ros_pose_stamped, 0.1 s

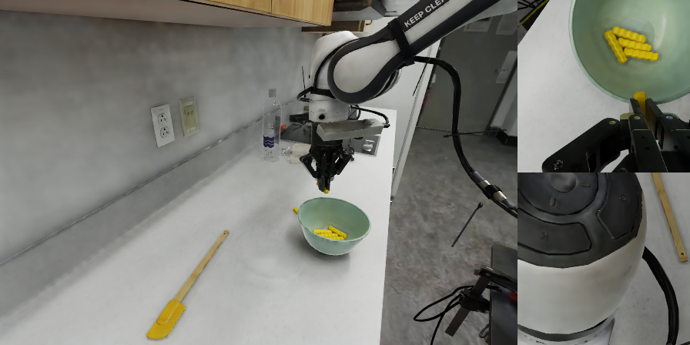R 588 -2 123, -12 6 -99, 59 81 -2, 9. Camera 362 540 456, 56 -68 -47, -77 -64 1
pose: {position: {x: 0.5884, y: -0.0015, z: 0.1230}, orientation: {x: -0.309, y: -0.949, z: -0.012, w: 0.065}}
gripper: {position: 0.0091}

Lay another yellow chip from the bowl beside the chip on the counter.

pose: {position: {x: 0.6028, y: -0.0394, z: 0.1214}, orientation: {x: -0.264, y: -0.962, z: -0.018, w: 0.071}}
gripper: {position: 0.0004}
